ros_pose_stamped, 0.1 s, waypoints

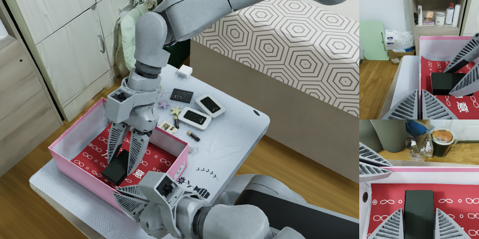R 562 179 79, -2 51 -86, 100 6 1, 50. L 497 249 101, 85 6 -52, 7 -100 0, 4. Camera 191 442 787, 37 -50 -78, -80 -60 0
right_pose: {position: {x: 0.5622, y: 0.1794, z: 0.0790}, orientation: {x: -0.660, y: -0.703, z: -0.185, w: 0.190}}
right_gripper: {position: 0.0499}
left_pose: {position: {x: 0.4971, y: 0.2490, z: 0.1010}, orientation: {x: -0.872, y: -0.032, z: -0.488, w: 0.017}}
left_gripper: {position: 0.0038}

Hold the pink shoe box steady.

right_pose: {position: {x: 0.5590, y: 0.1779, z: 0.0607}, orientation: {x: -0.649, y: -0.715, z: -0.177, w: 0.192}}
right_gripper: {position: 0.0093}
left_pose: {position: {x: 0.4974, y: 0.2490, z: 0.1010}, orientation: {x: -0.871, y: -0.038, z: -0.489, w: 0.015}}
left_gripper: {position: 0.0000}
